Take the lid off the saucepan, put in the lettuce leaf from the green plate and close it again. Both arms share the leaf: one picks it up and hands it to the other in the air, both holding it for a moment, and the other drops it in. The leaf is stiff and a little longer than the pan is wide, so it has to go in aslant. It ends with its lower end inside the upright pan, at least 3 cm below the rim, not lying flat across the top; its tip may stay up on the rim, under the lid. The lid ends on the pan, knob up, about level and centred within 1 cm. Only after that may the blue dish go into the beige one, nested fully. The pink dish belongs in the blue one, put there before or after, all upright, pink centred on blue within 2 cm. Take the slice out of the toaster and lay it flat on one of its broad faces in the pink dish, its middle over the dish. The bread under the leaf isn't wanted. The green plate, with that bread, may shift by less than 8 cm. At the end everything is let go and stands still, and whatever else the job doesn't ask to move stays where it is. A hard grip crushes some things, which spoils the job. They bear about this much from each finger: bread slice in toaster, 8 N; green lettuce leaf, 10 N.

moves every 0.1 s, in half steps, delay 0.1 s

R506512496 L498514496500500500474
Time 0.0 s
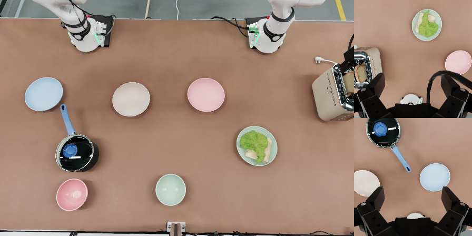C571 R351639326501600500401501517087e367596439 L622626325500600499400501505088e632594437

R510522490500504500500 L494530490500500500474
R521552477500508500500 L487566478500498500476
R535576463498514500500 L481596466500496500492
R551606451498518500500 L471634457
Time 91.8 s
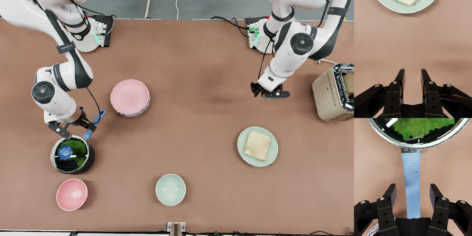C571 R399738322500600500415500553055e376605418 L595722354500600500400500500028e630593449

R500552500
R500536500
R500522500
R500510500
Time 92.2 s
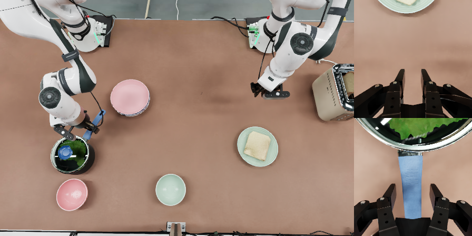C571 R399746322500600500415500552055e376608414 L595722354500600500400500500028e630593449

hold
hold
hold
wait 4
R500498500500500500460
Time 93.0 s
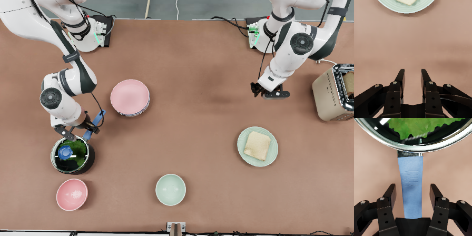C571 R399747322500600500415500553055e376608413 L595722354500600500400500500028e630593449

R500498500500500500460
R500498500500500500460
R500498500500500500463
R500498500500500500471
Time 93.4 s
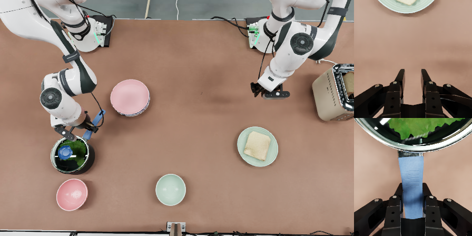C571 R399747322500600500415500553028e376608413 L595722354500600500400500500028e630593449

R500498500500500500471
R496498502500498500471
R494498504500494500490
R486498508500486500490
R478498515500480500490
R469498521500470500490
R461498527500464500490
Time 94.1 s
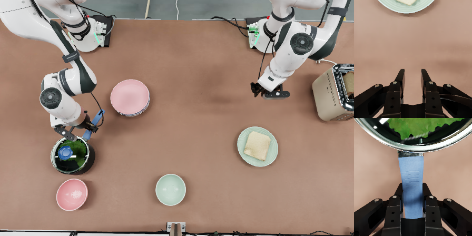C571 R398747322500600500413500549028e376608413 L595722354500600500400500500028e630593449

R457498531500460500490
R453498533502460498490
R451498531502460498490
R449498529502460498490
